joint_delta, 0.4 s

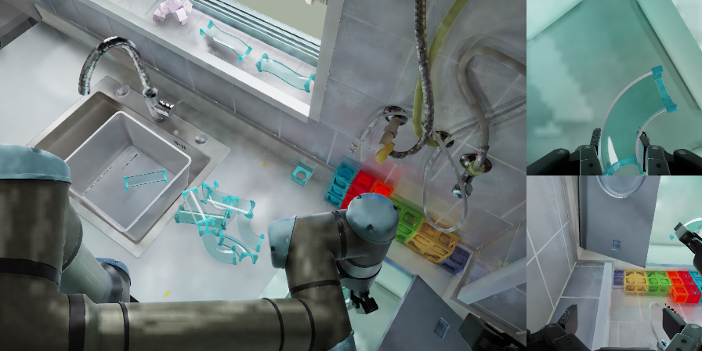R joints 44 -126 109 -96 -71 -42, 377 -285 628, 48 -3 -87, 1 100 -3, 88. L joints 43 -82 113 -124 -101 -13, 401 -104 326, -11 -14 -98, 55 82 -18, 39. Camera 166 -47 1156, 39 27 -88, 56 -83 0

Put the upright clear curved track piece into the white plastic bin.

L500588548376491494461
